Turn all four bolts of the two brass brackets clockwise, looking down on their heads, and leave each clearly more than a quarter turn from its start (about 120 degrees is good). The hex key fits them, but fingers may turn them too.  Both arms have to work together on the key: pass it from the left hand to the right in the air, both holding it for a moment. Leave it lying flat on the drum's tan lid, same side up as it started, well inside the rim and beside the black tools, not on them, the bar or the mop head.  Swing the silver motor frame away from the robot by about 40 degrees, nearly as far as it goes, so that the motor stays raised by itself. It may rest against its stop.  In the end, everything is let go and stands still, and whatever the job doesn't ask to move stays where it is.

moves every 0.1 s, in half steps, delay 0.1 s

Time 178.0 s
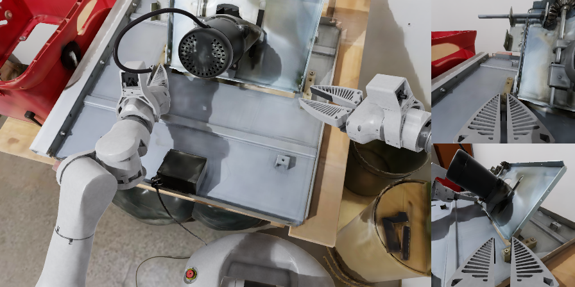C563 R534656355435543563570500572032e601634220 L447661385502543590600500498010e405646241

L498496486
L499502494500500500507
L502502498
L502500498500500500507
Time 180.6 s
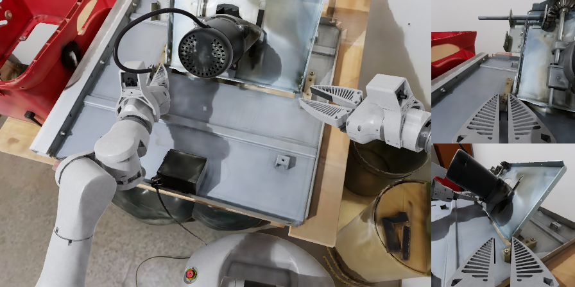C563 R534656355435543563570500572032e601634220 L447661384502543590600500498015e405646241

L498506500
L500504500
hold
hold
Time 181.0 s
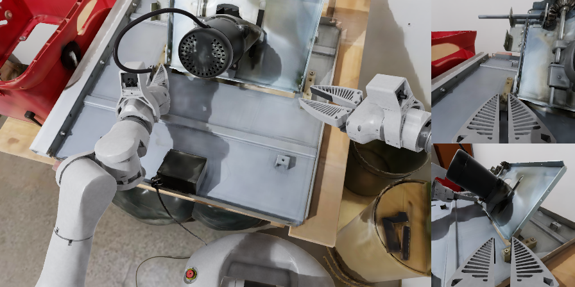C563 R534656355435543563570500572032e601634220 L447661384502543590600500498015e405646241

hold
L498502502
L501502504
hold
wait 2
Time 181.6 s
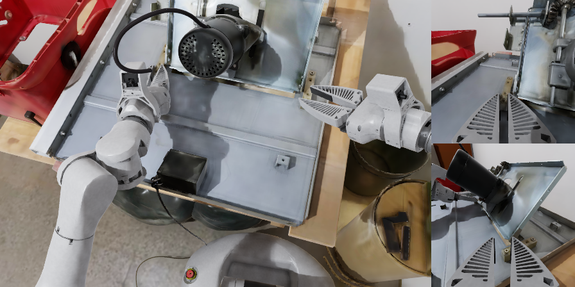C563 R534656355435543563570500572032e601634220 L447662385502543590600500498015e405646241

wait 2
L500500500500500500495
L500500500500500500495
L500500500500500500495
L500500500500500500495
L500500500500500500495
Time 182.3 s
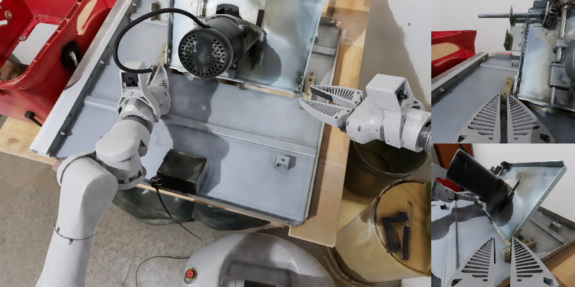C563 R534656355435543563570500572032e601634220 L447662385502543590600500498010e405646241

L500500500500500500495
L500500500500500500507
hold
hold
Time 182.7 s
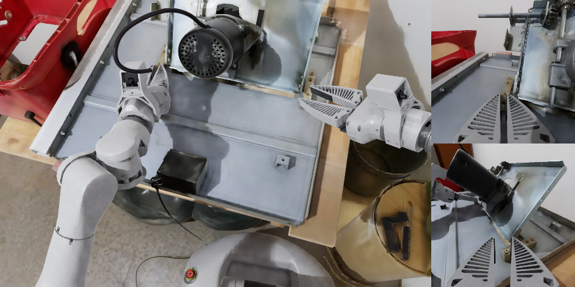C563 R534656355435543563570500572032e601634220 L447662385502543590600500498010e405646241

hold
hold
L500500498500502500500
L500500500500504500500
L500500500500506500500
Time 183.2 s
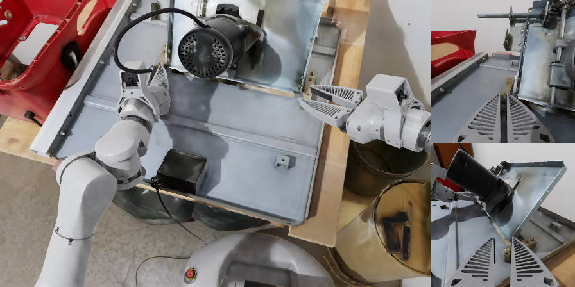C563 R534656355435543563570500572032e601634220 L447662385502543590600500498010e404646241

L500500500500508498500
L500500498500508498500
L500500498500508500500
L500500500500508500500
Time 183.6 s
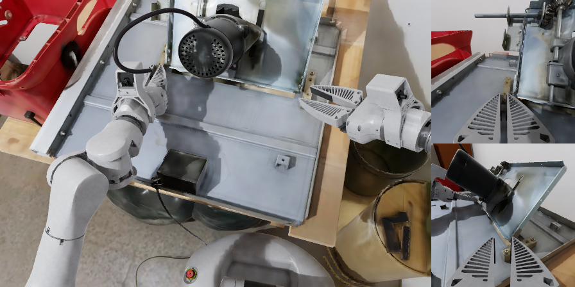C563 R534656355435543563570500572032e601634220 L447662385507543590600500492010e401644240

L500500500500508500500
L500500498500508498500
L500500498500508498500
L500500500500508500500
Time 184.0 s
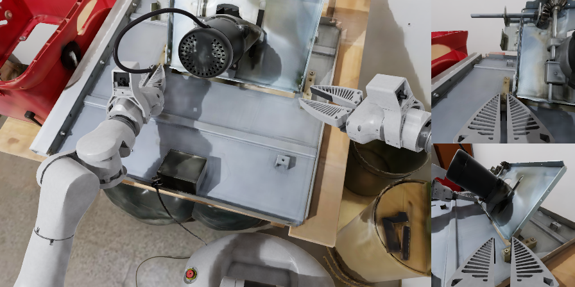C563 R534656355435543563570500572032e601634220 L447662385512543589599500487010e398642239

L500500500500508500500
L500500498500508498500
L500500498500508498500
L500500500500508500500
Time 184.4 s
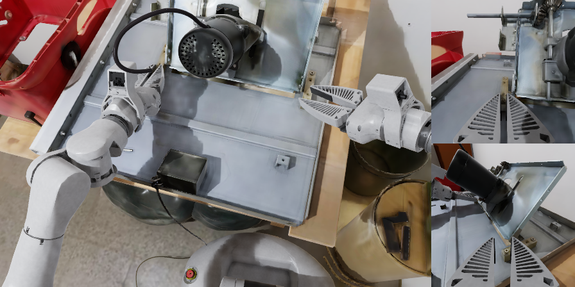C563 R534656355435543563570500572032e601634220 L448662385518543588598500481010e394639238

L500500500500508500500
L500500498500508500500
L500500498500508500500
L500500500500508500500
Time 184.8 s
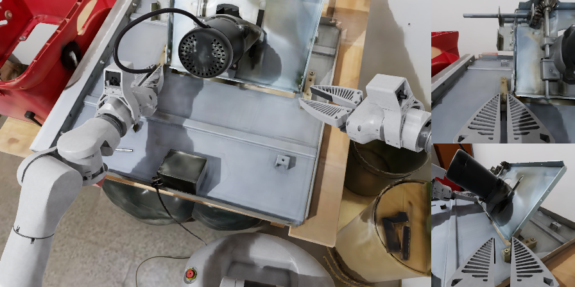C563 R534656355435543563570500572032e601634220 L448662385522543587597500475010e391636238

L500500500500508500500
L500500498500508498500
L500500498500510498500
L500500500500510500500
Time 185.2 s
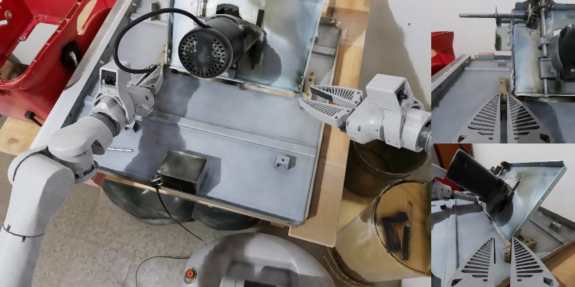C563 R534656355435543563570500572032e601634220 L448662385527543586595500470010e389634237

L500500500500508500500
hold
L500500498500504500500
hold
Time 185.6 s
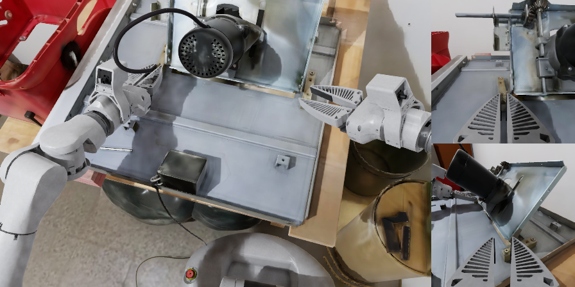C563 R534656355435543563570500572032e601634220 L448662385532543584594499465010e386631237

hold
hold
hold
hold
R499506504500500500482 L500500500500500500514
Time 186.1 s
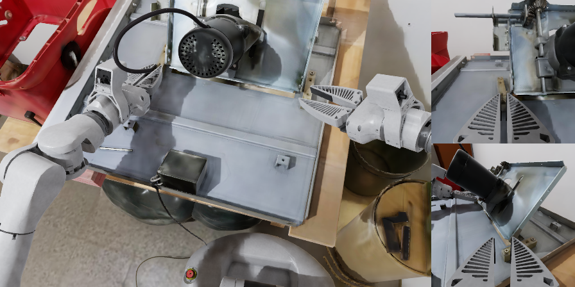C563 R534656355435543563570500572032e601634220 L448662385533543584593499464010e386631237

R499514506500500500482 L500500500500500500508
R495514509500500502491
R495510509
R495510505
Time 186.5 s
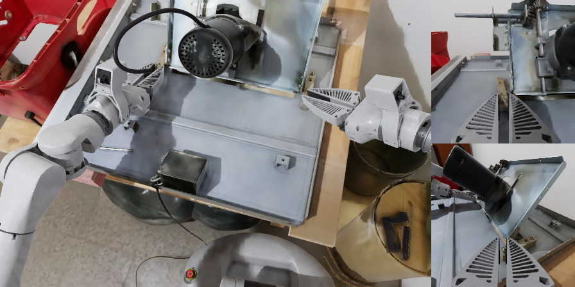C563 R535658356435543563570501571013e600635220 L448662385533543584593499464018e386631237

R494506503
R494506503
R497508505
R497508507
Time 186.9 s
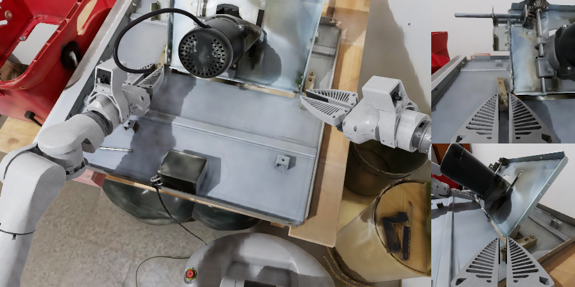C563 R534660357435542563570501571013e599635221 L448662385533543584593499464018e386631237

R497506505
R496500503
R496500501
hold
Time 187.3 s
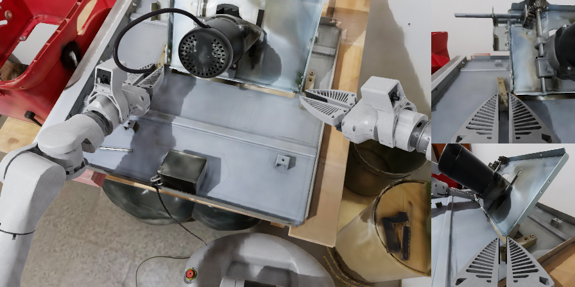C563 R534661358435542563570501571013e599636221 L448662385533543584593499464018e386631237

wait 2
R496502503
R498502502
R498500502
hold
R498502500
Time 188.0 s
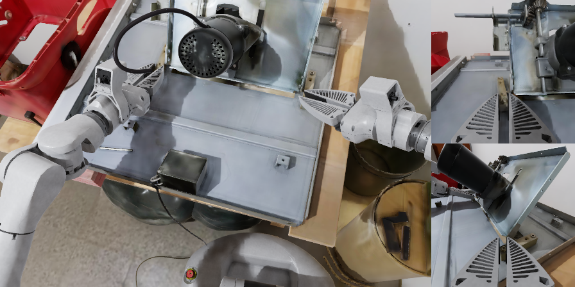C563 R534662358435542563570501571013e598636221 L448661385533543584593499464018e386631237

hold
R500502500
R500504500
R498504500
R498504498
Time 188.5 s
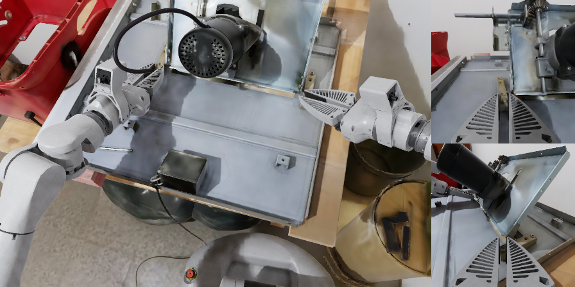C563 R534662358435542563570501571013e598636222 L448661385533543584593499464018e386631237

hold
R500504500
R500506500
R500506498
R500506498
R500508498
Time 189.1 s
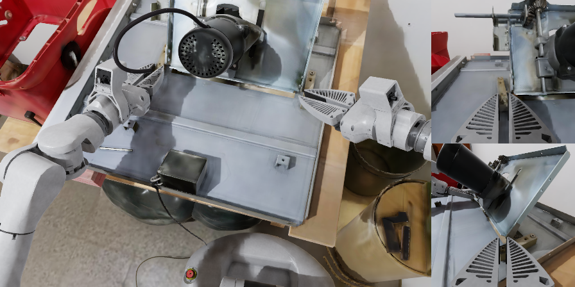C563 R534662358435542563570500571013e598636222 L448661385533543584593499464018e386631237

R500508498
R499510496
R499510496
R500500500
